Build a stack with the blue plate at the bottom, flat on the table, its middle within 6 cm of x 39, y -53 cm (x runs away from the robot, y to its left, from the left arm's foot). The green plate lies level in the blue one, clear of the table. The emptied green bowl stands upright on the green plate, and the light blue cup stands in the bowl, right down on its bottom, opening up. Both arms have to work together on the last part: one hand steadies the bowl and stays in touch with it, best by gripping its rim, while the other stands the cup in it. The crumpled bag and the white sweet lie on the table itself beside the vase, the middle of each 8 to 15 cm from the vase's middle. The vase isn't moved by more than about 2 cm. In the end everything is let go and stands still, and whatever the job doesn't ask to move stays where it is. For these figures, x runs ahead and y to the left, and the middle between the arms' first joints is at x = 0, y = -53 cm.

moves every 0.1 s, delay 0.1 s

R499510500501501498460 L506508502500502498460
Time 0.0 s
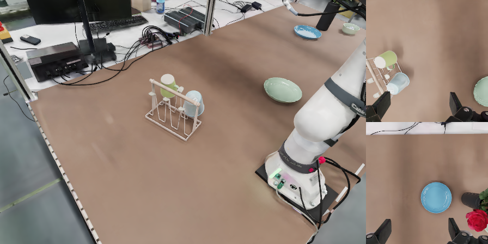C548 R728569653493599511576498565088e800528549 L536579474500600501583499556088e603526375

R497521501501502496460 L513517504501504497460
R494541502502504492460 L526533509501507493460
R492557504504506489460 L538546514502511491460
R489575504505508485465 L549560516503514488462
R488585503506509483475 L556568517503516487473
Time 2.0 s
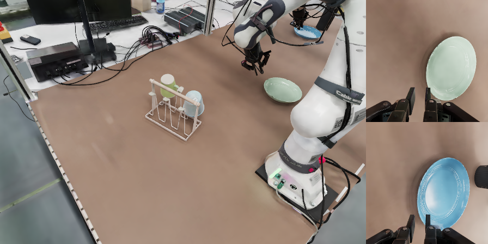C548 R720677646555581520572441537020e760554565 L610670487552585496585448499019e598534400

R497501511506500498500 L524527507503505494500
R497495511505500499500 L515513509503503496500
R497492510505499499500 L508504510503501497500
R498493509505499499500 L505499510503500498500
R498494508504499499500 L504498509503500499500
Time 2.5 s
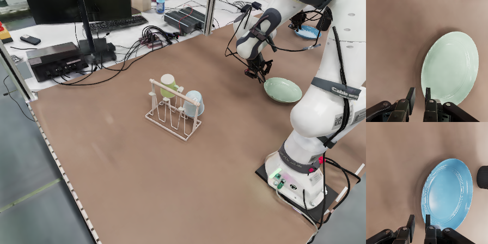C548 R720678647556580522572440535020e758557566 L615677487555583494583445495019e597538406

R499496505503500499500 L504498508503500499500
R499497504 L504499508
R500499502 L503499506
L502500504
L501500502
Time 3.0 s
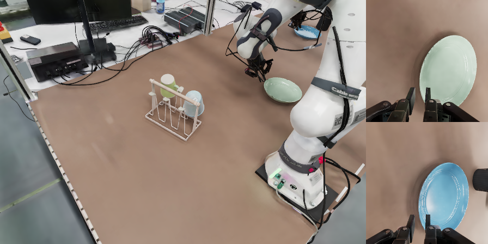C548 R719677649556579524571439534020e758557565 L616676489556583496583444494019e597538406

hold
hold
hold
hold
hold
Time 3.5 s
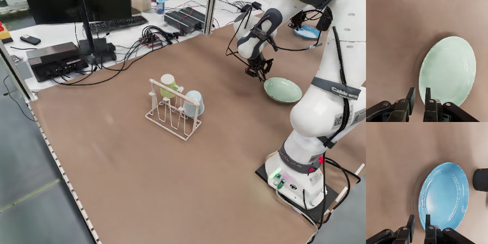C548 R719677649557579524571438534020e757558565 L616676489556583496583444493019e597539407

hold
R504509503 L504511499
R509518505 L508520499
R513527508 L513528498
R515532510 L516532496
R514531510 L516529496
R514527508 L515524496
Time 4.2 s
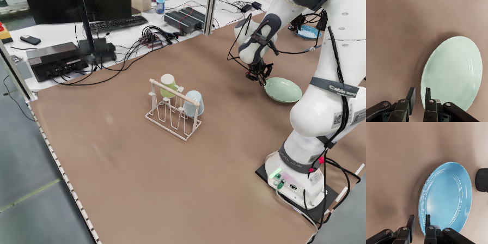C548 R723685651558578524570437533020e756561567 L619685489556583496583444494019e596542410

R512521506 L512518497
R511516504 L510513498
R507510502 L507507498
R505506500 L504503499
R503503498 L502500499
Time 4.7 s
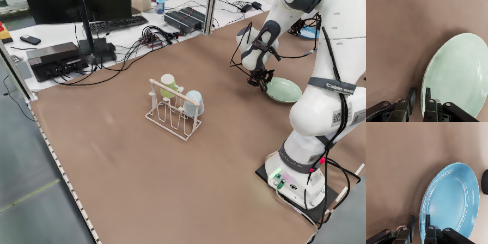C548 R726690654558578524570437533020e755564569 L623691488556583496583444494019e596545414

R503502498 L502498499
R503502497 L502498500
R503502497 L502498499
R503501497500500502480 L501498499500500500480
R503501497500500501480 L501498499500500500480
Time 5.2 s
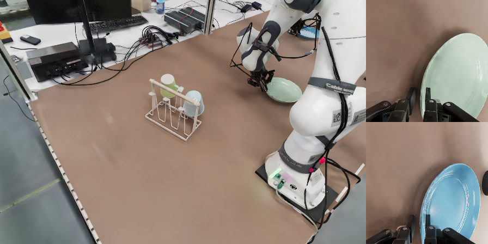C548 R726691654557578525571438533018e755563569 L623691488556583496583444494019e596545414

R503501497499500501482 L500498499500500500481
R501500496499500501494 L499499499500500500494
R500501496499500500494 L498499498500500500495
R500501496499500500494 L498499498500500500495
R499501497 L498499498
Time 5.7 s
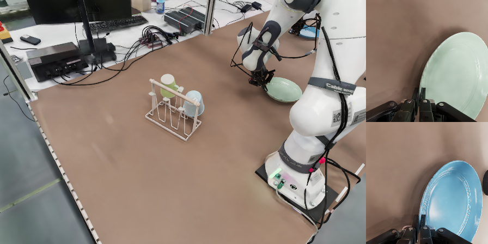C548 R727691654557579525571438533006e756562569 L624690489556583496582444493005e596545414

R499501497 L498499498
R499501497 L498499498
R499501497 L498499498
R499501498 L498499498
R499501498 L498499498
R500490499 L499489498
R500479499 L499479498
R500462500 L500467492
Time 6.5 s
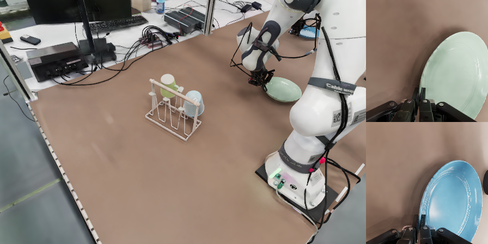C548 R727690653556579524571439534006e757561569 L623690489556583497583444493005e596543413

R501447501 L501456486
R501445503 L499457468
R502449502 L497463453
R503465501 L496470440
R503480501 L496475433
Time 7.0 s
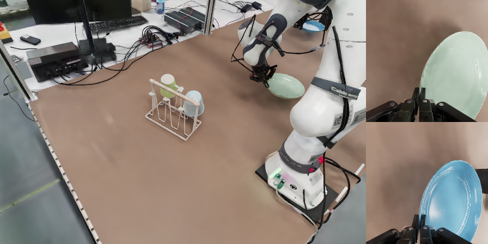C548 R726675653556579524572439533006e760555566 L620679478556583496583444493005e599536402

R503490501 L497478435
R502494502 L498479440
R501494503 L499481453
R500493504 L501482464
R499493505 L502485479
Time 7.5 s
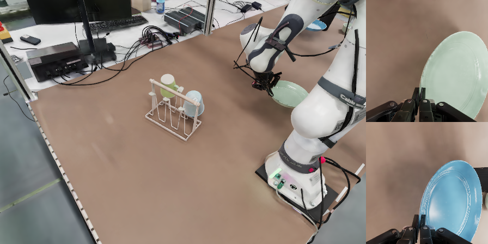C548 R727675652556579524572439534006e762553566 L618676460555583496583445494005e604530390

R499493504 L504487490
R499493504 L504489497
R498495503 L505491500
R498498502 L505492500
L505492500
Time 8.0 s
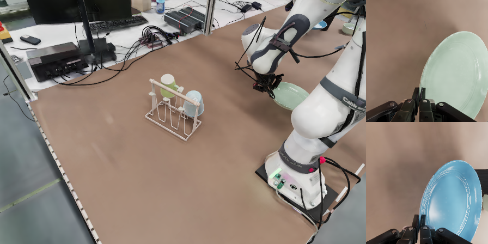C548 R727673653557579525571438534006e762553565 L618675457555583496583445494005e606528386

R499502500 L504492501
R500503499 L502493501
R500503500 L501495501
R500503500 L500498501
R500503499
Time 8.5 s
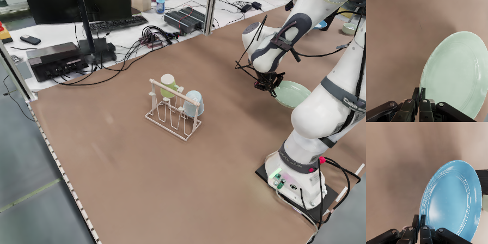C548 R727673653557579525571438534006e762553565 L619672458556583496582444493005e606527385

R499503499
R499503500 L500502499
R499503500 L500502499
R499502501 L501502500
hold
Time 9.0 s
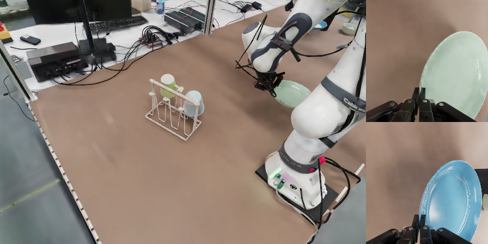C548 R727673653557579524571438534006e761553565 L619672458556583496582444493005e606527384

hold
hold
hold
hold
hold
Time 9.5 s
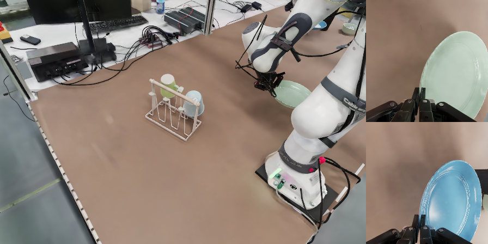C548 R727673653557579524571438534006e761554565 L619672458556583496582444493005e606527384

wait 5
R495501490500504500495
R490501481500508500495
R480502462500516500495
R470502448502523499495
R460504433502529499495
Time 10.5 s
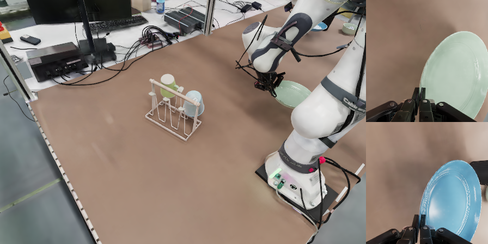C548 R723674644559580515575440526006e759555564 L619672457556583496582444493005e606527384

R454505426503533499495
R452507423503536498495
R452508424503537498495
R452508425503538498495
R452508427503539498495
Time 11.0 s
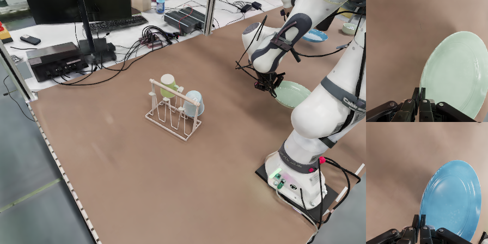C548 R705676613560579489579439492006e751562560 L619673457556583496582444493005e606528385

R451507428503539497495
R450507428503539497495
R447505429503539497495
R445504430503539497495
R443500432502539496495
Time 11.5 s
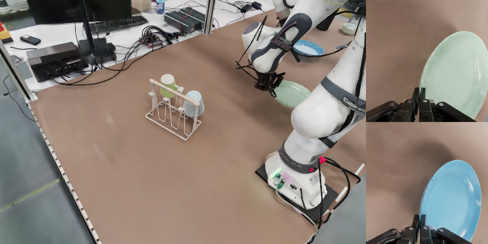C548 R685679583548579463566439456006e745570558 L619673458556583496582444493005e606528385

R441497433502539496495
R439495436502539496495
R436494438502538496495
R437494443502536496495
R440494446502535497495
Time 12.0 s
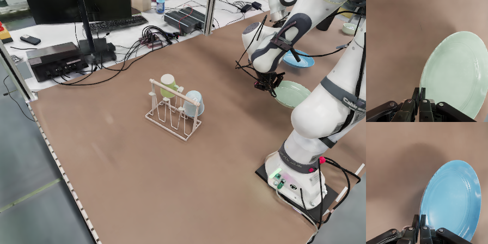C548 R661677557528578444538438431006e742573554 L619673458556583496582444493005e606528385

R449502457501530497495
R458511465501526497495
R474525478501518497495
R485536488500513497495
R493535495500508497495
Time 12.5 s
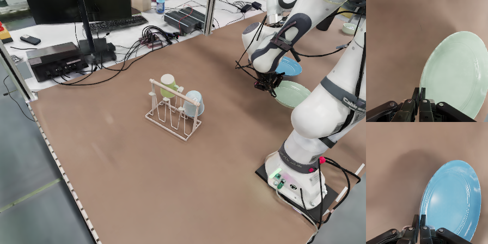C548 R646681543513579440518439423006e740576550 L619673458556583496582444493005e606528385

R497530499500506497495
R496520501500505498495
R495512500500505498495
R495504500500504499495
R495500500500504499495
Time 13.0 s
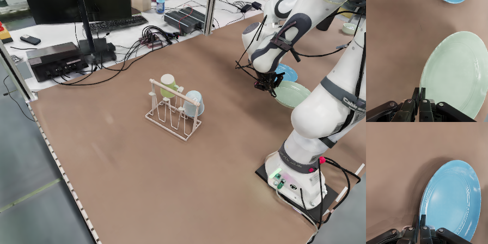C548 R646691543513579440516438423006e738580550 L619673458556583496582444493005e606528385

R496499500500504499495
R497499500500504499495
R497500500500504498514
R497500500500504498512
R498499500500504499512
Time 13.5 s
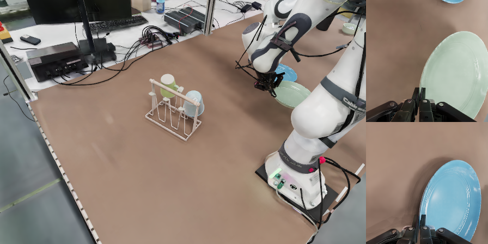C548 R646691543512579440514438423017e738581550 L619673458556583496582444493005e606528385

hold
hold
R502500501
R502500500
R502501500
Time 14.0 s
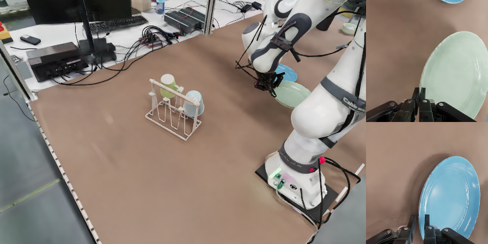C548 R645690543510579439512438422017e738581551 L619673458556583496582444493005e606528385

R502501499
R503501500
R503501500
R503501500
R502500500
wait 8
R502499501
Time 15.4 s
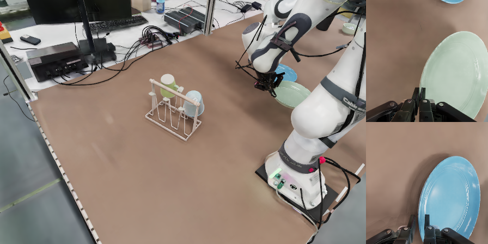C548 R645691543510578439512438422017e738581551 L619673458556583496582444493005e606528385

R502500501
R502501501
R501501501
hold
hold
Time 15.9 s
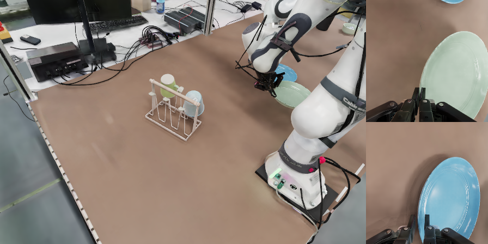C548 R645691543511579439512438422017e739580551 L619673458556583496582444493005e606528386

hold
R499493506 L501500510
R498485512 L502500520
R497471518 L505501540
R496458522 L507503556
R503445527501500498522 L510506574
R509437531504500498522 L510510585498502499495
R526443540511500496520 L510514592498503499495
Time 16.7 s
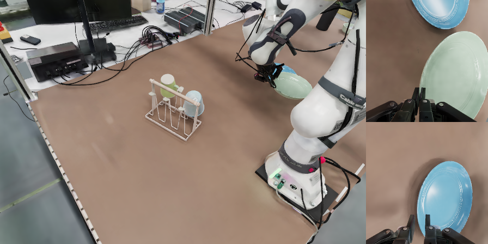C548 R646675552511582443514442420036e743572551 L623670481556583499582444494005e602533397

R541451547517500495508 L511516595498503499495
R558460551521500494500 L511516592498503499495
R568466552523500494500 L511514588498503499495
R573469550524500495500 L509512576498503500495
R575471548524501496500 L506509566498503500495
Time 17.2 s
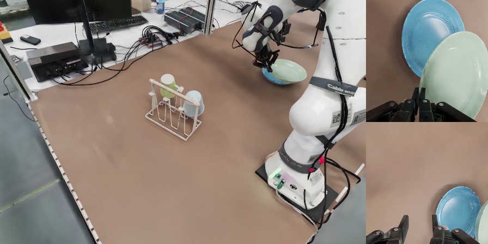C548 R664661575517594469514467407040e754554547 L629673512558581498581442494005e598546415

R578473546523501497500 L502508550
R579475544522501498500 L498506538
R581477541520500500500 L495505522
R581478539519500501500 L493504511499502502495
R583480536517500503500 L492503504499502502495
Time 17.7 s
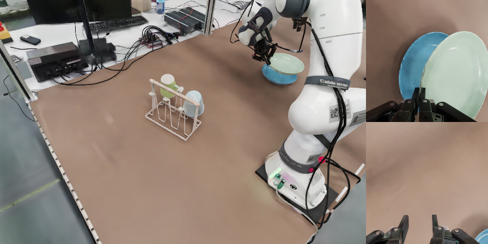C548 R690653594520598496515493401040e773538543 L631674524559580498580441494005e597554424

R584481533515500504500 L492502500499502503495
R585484529512500507500 L492502499499502503495
R586486526511499508500 L492502499499502503495
R587489522508499511500 L493501500499502502495
R589491519506499513500 L496501500
